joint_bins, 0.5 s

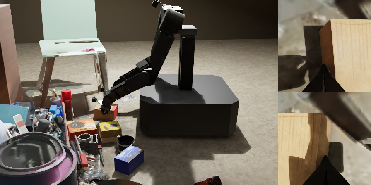R joints -14 4 22 -51 -33 -6 36, 540 -110 55, 40 26 -88, -1 -96 -29, 0. L joints 23 2 -25 37 25 -4 -36, 558 32 52, 31 -34 -89, -23 -93 28, 0. Torso joints 317. Base. Camera 257 1995 926, 3 -94 -34, -100 -3 0

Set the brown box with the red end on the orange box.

124 123 130 134 129 126 126 0 130 134 125 122 127 130 132 0 128 128 128 128
